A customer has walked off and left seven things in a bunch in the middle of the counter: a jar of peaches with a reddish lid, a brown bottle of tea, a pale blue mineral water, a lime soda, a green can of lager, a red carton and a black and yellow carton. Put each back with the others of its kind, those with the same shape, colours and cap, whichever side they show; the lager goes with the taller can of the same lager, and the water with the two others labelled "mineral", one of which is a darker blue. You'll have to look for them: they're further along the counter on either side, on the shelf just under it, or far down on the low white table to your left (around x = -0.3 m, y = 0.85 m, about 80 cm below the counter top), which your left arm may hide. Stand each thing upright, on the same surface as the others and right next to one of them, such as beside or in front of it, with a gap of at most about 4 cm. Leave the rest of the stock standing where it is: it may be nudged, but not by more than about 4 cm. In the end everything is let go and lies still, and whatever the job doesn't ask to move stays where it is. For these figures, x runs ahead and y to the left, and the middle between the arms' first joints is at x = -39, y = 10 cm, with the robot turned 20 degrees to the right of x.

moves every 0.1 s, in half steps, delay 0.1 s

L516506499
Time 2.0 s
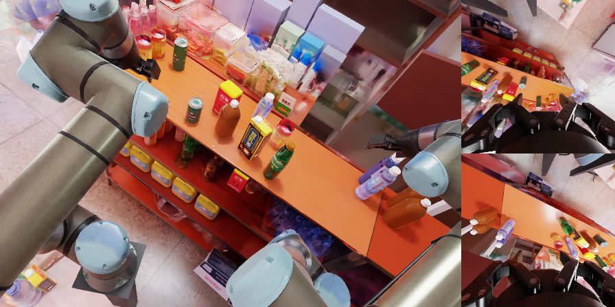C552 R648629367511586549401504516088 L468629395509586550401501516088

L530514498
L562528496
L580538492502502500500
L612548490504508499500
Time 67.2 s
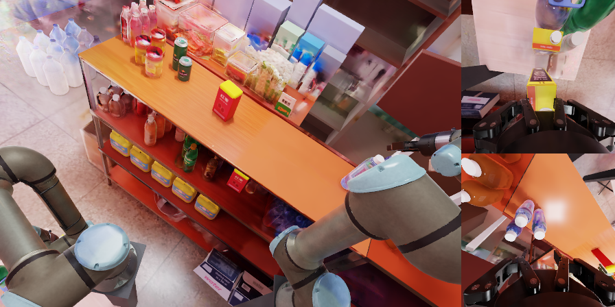C552 R700659400494587549401500488064 L389869338508599514413500550050

L471566465
L481550477
L487542484
L495522493
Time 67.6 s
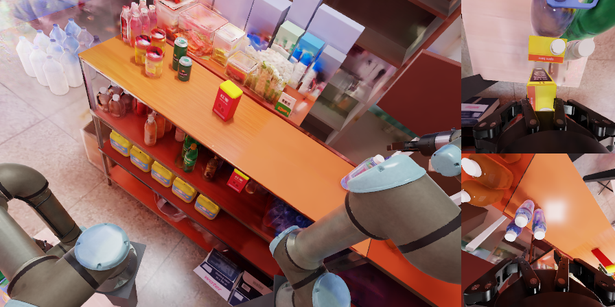C552 R700659400494587549401500488064 L385879333508599514414500552050

L495510497
hold
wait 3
L499510496500508500490
L500520490500514500490
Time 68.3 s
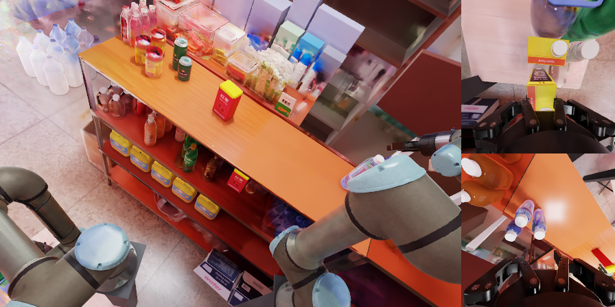C552 R700659400494587549401500488064 L385881332508599514415500553050

L500532488500514500490
L500534488500510500490
L498534492
L501528494
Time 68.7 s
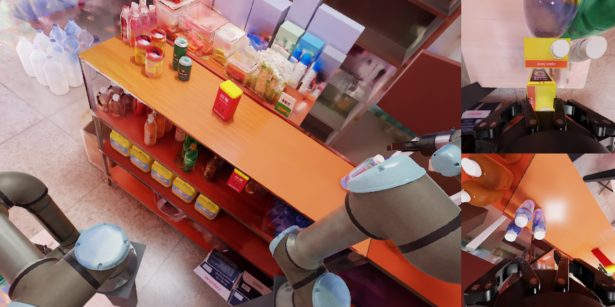C552 R700659400494587549401500488064 L385887330510599513419500559050

L500522498
L500518498
L498516498
L500514498
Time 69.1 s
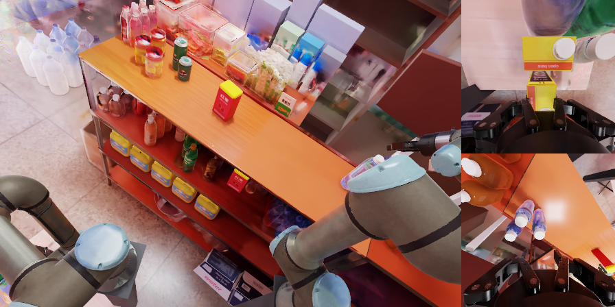C552 R700659400494587549401500488064 L385890330510599513419500559050

L500508500500500500538
L500504500500500500538
L500500500500500500538
L500500500500500500531
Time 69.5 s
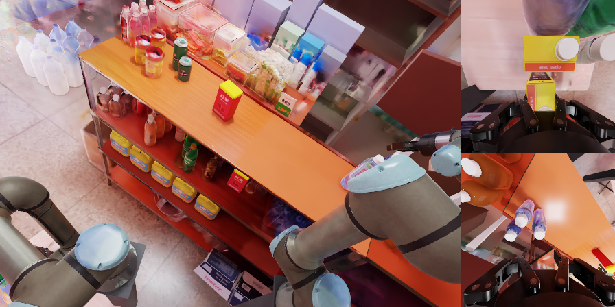C552 R700659400494587549401500488064 L384891330509599514419500559070

L505496497500500498518
L500498500500500500505
hold
hold
